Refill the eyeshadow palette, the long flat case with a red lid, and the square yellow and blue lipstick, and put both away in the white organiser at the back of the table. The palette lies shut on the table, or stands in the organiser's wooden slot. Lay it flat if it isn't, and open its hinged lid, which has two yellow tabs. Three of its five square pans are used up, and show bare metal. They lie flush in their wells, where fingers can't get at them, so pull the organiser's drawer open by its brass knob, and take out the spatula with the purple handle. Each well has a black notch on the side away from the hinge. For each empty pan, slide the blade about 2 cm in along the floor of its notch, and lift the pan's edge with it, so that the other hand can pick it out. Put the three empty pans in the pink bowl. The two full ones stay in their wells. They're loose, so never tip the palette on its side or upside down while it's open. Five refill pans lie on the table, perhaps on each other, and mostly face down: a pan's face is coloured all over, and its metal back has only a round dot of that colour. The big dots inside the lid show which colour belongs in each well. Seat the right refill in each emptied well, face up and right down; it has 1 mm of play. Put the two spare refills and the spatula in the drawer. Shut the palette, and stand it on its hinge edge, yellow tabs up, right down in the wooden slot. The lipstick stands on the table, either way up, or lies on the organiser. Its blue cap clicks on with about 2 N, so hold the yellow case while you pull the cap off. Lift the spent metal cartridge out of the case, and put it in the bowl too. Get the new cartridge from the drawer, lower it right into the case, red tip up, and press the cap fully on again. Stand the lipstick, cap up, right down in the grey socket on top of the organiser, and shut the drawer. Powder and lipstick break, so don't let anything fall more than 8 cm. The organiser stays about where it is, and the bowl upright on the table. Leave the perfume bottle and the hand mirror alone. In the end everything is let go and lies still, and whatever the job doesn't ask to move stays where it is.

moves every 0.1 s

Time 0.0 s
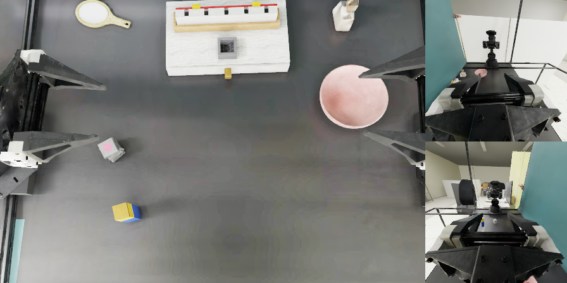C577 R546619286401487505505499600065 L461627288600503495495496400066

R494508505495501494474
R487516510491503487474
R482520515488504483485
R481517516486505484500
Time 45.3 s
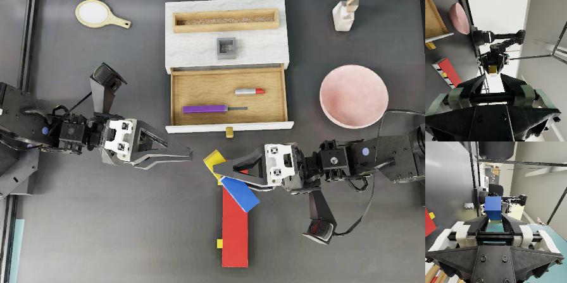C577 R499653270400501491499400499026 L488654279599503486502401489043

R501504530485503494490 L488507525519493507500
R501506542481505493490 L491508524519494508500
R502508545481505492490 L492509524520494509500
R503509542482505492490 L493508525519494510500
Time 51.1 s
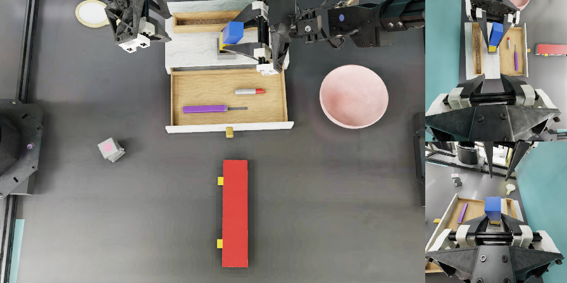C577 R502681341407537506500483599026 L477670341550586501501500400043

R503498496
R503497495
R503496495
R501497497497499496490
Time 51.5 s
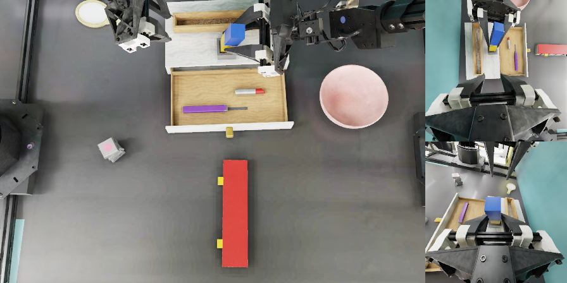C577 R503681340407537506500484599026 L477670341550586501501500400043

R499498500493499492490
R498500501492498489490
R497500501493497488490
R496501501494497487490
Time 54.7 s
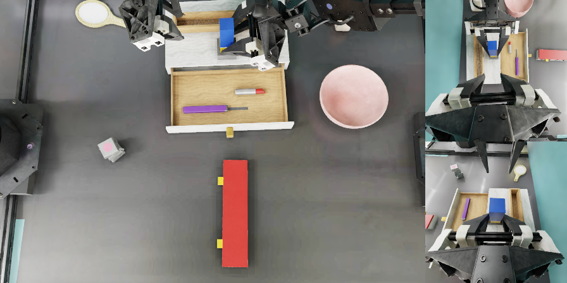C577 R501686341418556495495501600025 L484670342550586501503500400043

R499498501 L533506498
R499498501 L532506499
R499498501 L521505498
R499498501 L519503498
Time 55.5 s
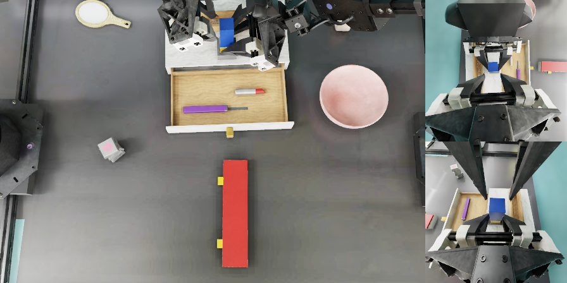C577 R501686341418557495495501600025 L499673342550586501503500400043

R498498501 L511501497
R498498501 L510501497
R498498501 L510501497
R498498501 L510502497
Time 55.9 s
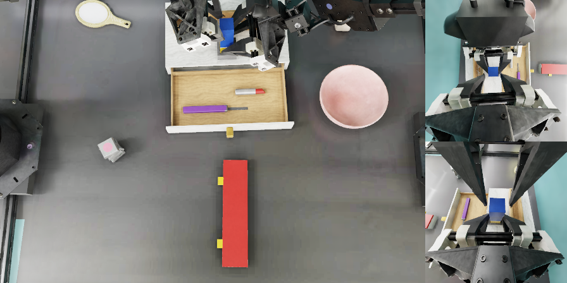C577 R501686341418557495495501600025 L502673343550586501503500400043

R499498501 L508501497
L505501497
R499498501 L503500497
R499498501 L502499496
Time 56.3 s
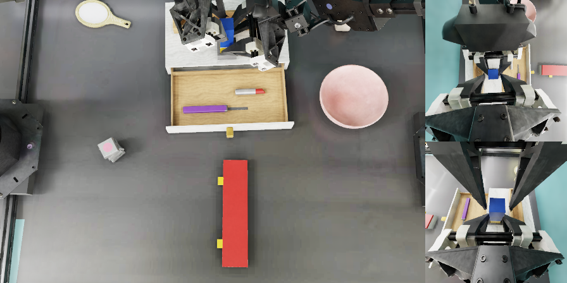C577 R501686341418557495495501600025 L503674343550586501503500400043

R498498500 L502499497
R499498500 L502499496
R499498501 L501499497
R499498501
R499498501
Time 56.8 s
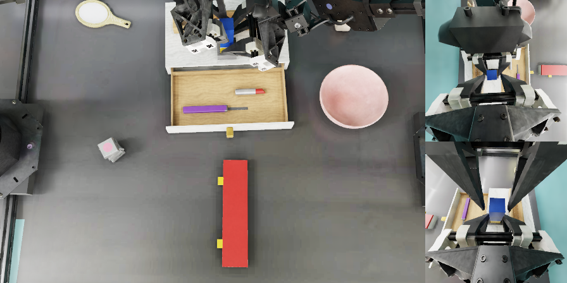C577 R501686341418557495495501600025 L503674342550587501502500400043

R498498500
R499498501
R499498501
R499498501 L500499500500500501472
R499498501 L500499500500500501472
R499498501 L500500499500500500484
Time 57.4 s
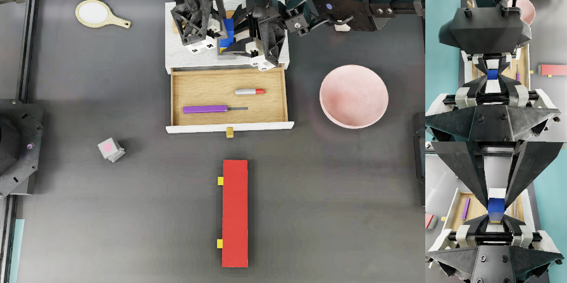C577 R501686341418557495495501600025 L503673342550587501502500400026

R498498500 L501500500501500500490
R498498500 L500501500500500500490
L500501500500500500491
R499498501
hold
R499498501
R499498501
R498498500
R499498501
R498498500
R499498501
R499498501
R499498501
R499498501 L500495500
R499498501 L500489500
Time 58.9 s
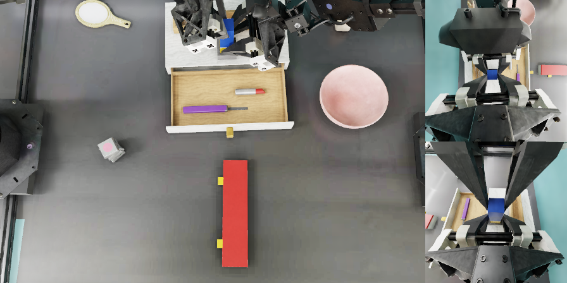C577 R501686341418557495495501600025 L503673342550587501502500400026

R499498501 L500481500
L500473501
R499498501 L500464501
R499498501 L500456501
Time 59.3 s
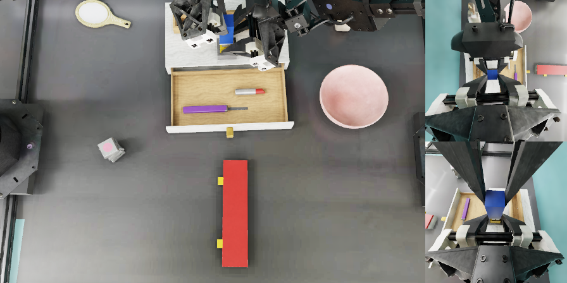C577 R501686341418557495495501600025 L503667341548588500502499400025

R499498501 L497458502
L492462503
R499498501 L478475503
R499498501 L466485503
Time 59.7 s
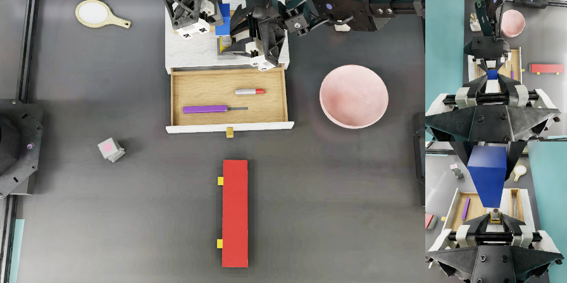C577 R501686341418557495495501600025 L500658340549587500501499400025

R499498501 L465494505
R499498501 L465500506
L467502504
L468502503
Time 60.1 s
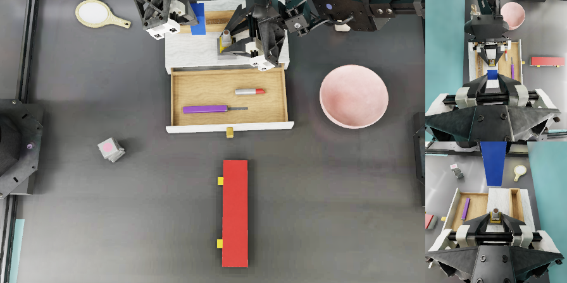C577 R501686341418557495495501600025 L489658340550587500501500400025

L472502503
R499498501 L477502503
R499498501 L483501503
L486501503
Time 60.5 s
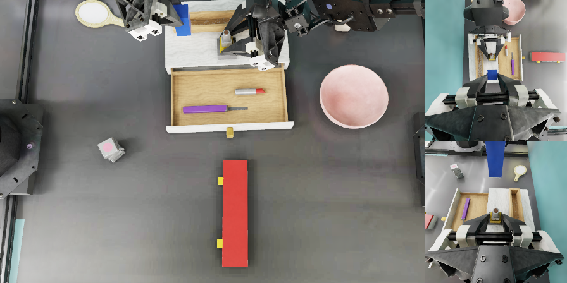C577 R501686341418557495495501600025 L483659340550587500501500400025

R499498501 L486501503
R499498501 L486501503
R499498501 L486502503
R499498501 L486502503
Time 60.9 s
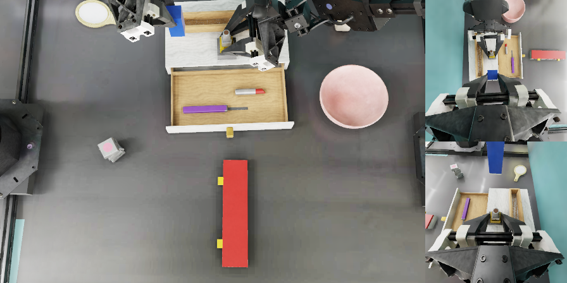C577 R501686341418557495495501600025 L480659340550586500501500400025

R499498501 L486502503
R499498501 L489501504
L492501503
R499498501 L493502503
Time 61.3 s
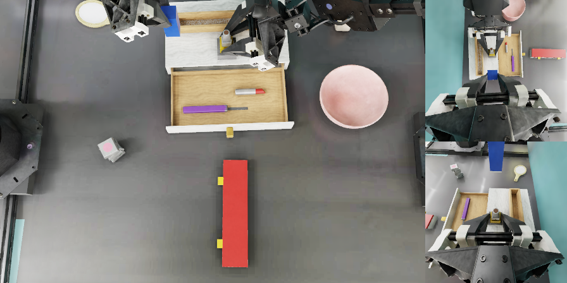C577 R501686341418557495495501600025 L479659340550586501501500400025

L494501503
L495501503
L495501504
L496501502
L497501501
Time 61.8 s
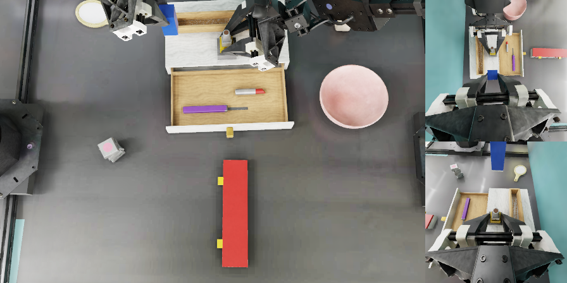C577 R501686341418557495495501600025 L478660341550587501502500400025

R499498501 L498501500
R499498501
hold
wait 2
R499499501500500500514
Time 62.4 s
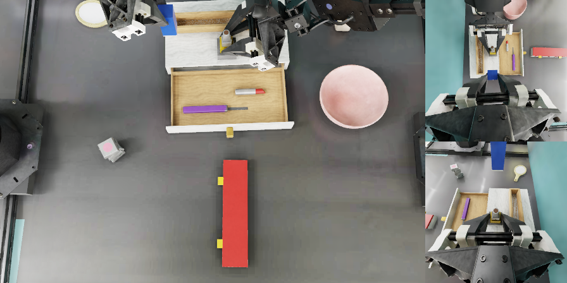C577 R501686341418557496495501600027 L477660341550587501502500400025

R499499501500500500511
R500499500500500500507
R502502498
R501501498
R501501498
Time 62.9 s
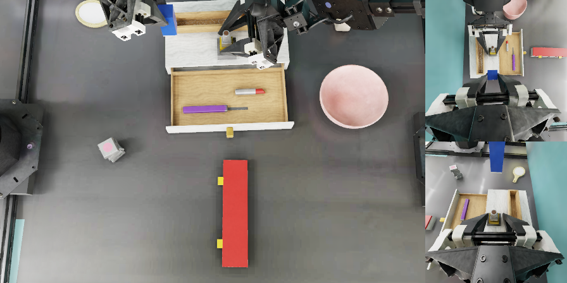C577 R501685342417556496495500600035 L477660341550587501502500400025

R500492498499500501500
R500482498
R499476498500501502500
R498470499501501503500
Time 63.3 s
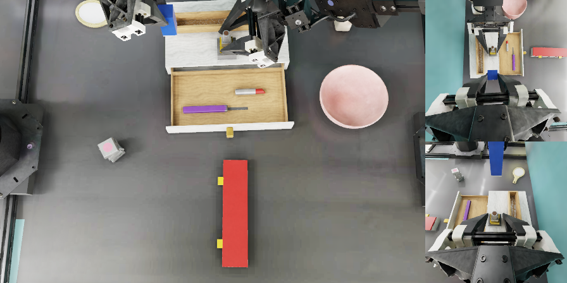C577 R501682342417556496497502600035 L477660341550587501502500400025

R499479499501500503500
R499486500
R499491499
R499491499
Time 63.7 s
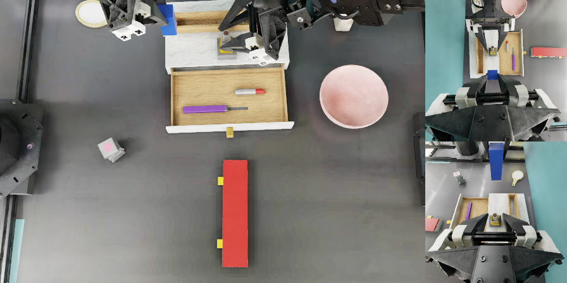C577 R501679342417555496497502600035 L477660341550587501502500400025

R498491499
R499493500
R499497500
R500498500
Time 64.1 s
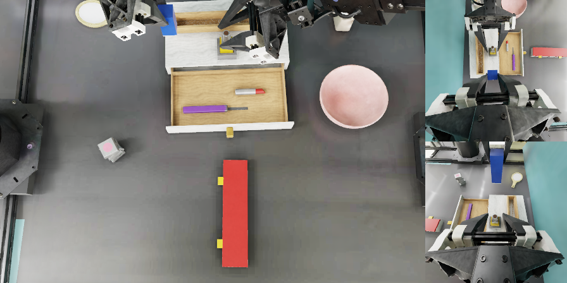C577 R501678342416554496496501600035 L477660341550587501502500400026

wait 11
R501500500
R503501499501501501500
R502500498501500502471
R503502498499501501471
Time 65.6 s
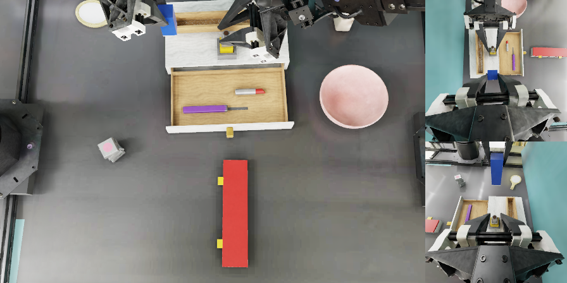C577 R500677342415552498497499600017 L477660341550587501502500400026

R503503498499500499483
R502504498
R503503498
R502504499
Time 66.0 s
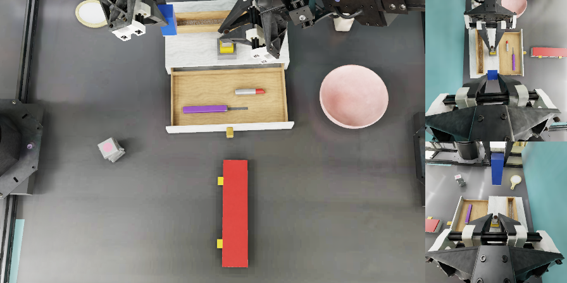C577 R501677342415553497496499600010 L477660341550587501502500400026

R502503499499501499504
R502504498
R502504498
R501503499
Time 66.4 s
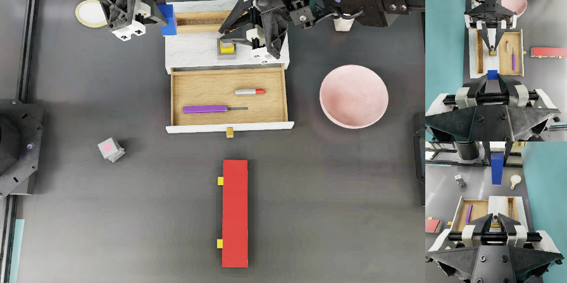C577 R501677341415553498497500600010 L477660341550587501502500400026

R501503499
R500502499
R500502499
R501502500
R501502500
R500502499
hold
R500502500
hold
R501491500
R501481500499499500500
R500471501
R498463502
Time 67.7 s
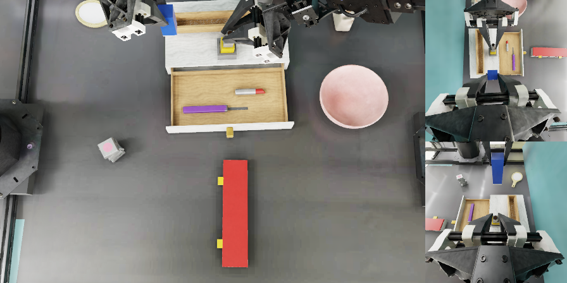C577 R502674340417556496497503600010 L477660341550587501502500400026

R500461501503502503500
R502462500505504504500
R512475497508510502500
R521489491509514500500
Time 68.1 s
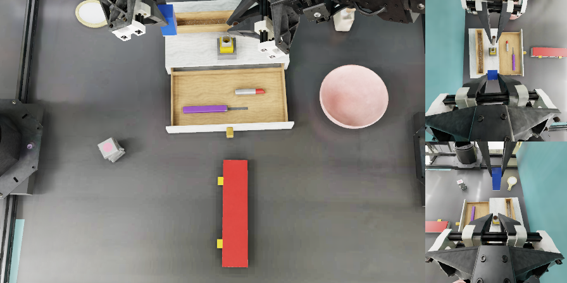C577 R506667340417555506505498600010 L477660341550587501502500400026

R528498488510517497500
R531501487510518495500
R533503488510517492500
R535505489509517489500
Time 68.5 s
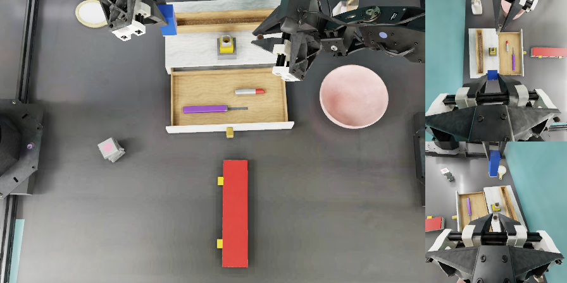C577 R517669335426560529524484596010 L477660341550587501502500400026

R532504490508514490500
R522503493504509491500
R523503492502509488500
R529506490498511485500
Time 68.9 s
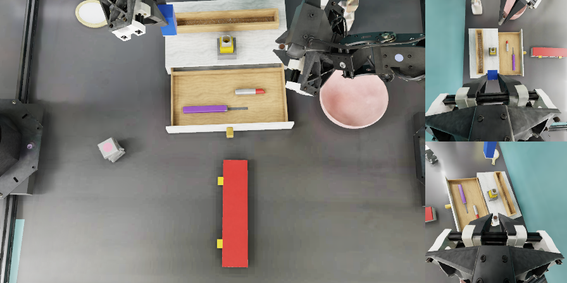C577 R528671331440568542532472590010 L477660341550587501502500400026

R532508486496512483500
R531509486494511483500
R529509487494509482500
R527507488492508482500
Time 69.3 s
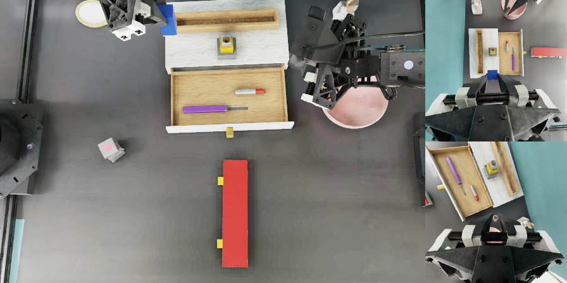C577 R540676326464583543537470588010 L477660341550587501502500400026

R523504488490507483500
R519501490489507485500
R517500491488507487500
R516501493486507487500
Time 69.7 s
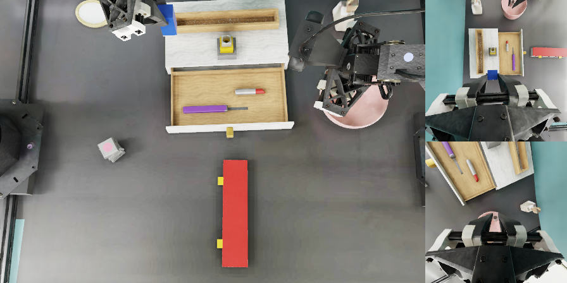C577 R550678321485593532538475589010 L477660341550587501502500400026

R516502494485507487500
R516504496484508488500
R513505496483508489500
R512509496482507490500
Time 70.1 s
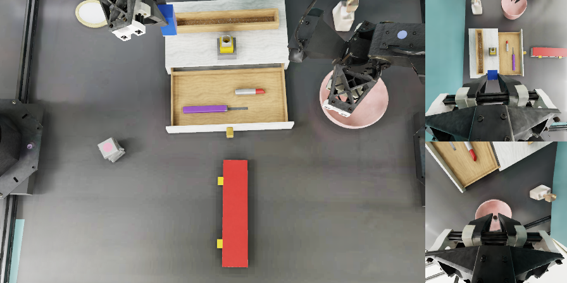C577 R557681317503599513542487590010 L477660341550587501502500400026

R512512497482507491500
R507518499486506493500
R502521500490504496500
R499520501493502498500
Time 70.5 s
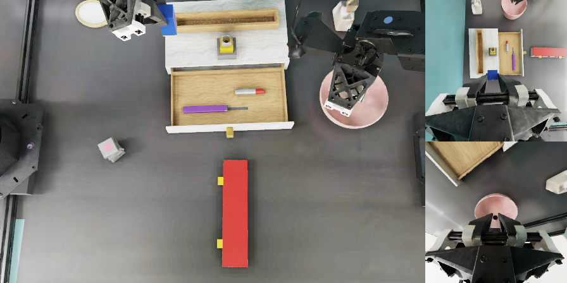C577 R561687315512599496547498588010 L477660341550587501502500400026

R499518502495502499500
R500515503
R500514503
R499512503
